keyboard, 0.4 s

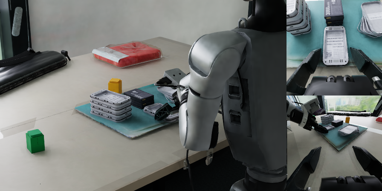R 235 514 1306, -97 23 -5, -4 4 100, 82. L 68 535 1230, -49 67 55, 76 2 65, 74. Camera 550, 0 37 93, 100 0 0

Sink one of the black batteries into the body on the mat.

R> a44 r10 w1 k1 e8 l4 x19 L> r26 i6 j4
